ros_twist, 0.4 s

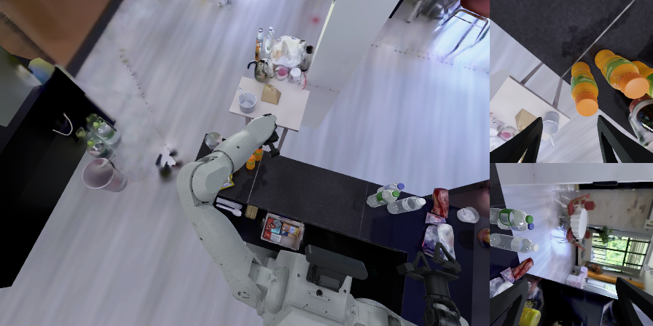R 274 -319 484, 94 0 -35, 35 0 94, 89. L 587 311 213, 0 -2 -100, -66 75 -1, 55. Camera 117 264 1340, 29 9 -95, 30 -95 0

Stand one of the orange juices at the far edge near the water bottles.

right_twist: {linear: {x: 0.000, y: 0.000, z: 0.000}, angular: {x: 0.00, y: 0.00, z: 0.00}}
right_gripper: {position: 0.089}
left_twist: {linear: {x: 0.003, y: 0.024, z: -0.001}, angular: {x: 0.03, y: -0.01, z: -0.04}}
left_gripper: {position: 0.056}
